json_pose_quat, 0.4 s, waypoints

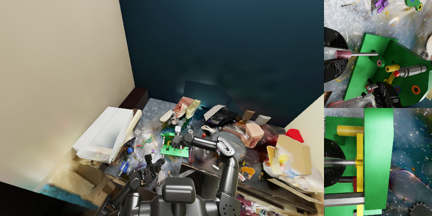R 509 -47 93, 25 0 -97, -17 -98 -4, 12. L 392 71 69, 69 -44 -57, -13 -85 51, 16. Camera -75 76 1192, 70 -1 -71, -2 -100 0
{"right": {"position": [0.509, -0.047, 0.093], "rotation": [0.011, -0.988, 0.089, -0.123], "gripper": 0.012}, "left": {"position": [0.392, 0.071, 0.069], "rotation": [0.269, 0.886, 0.043, 0.376], "gripper": 0.016}}

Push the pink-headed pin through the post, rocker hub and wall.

{"right": {"gripper": 0.000}, "left": {"position": [0.384, 0.044, 0.070], "rotation": [0.268, 0.893, 0.028, 0.360], "gripper": 0.000}}
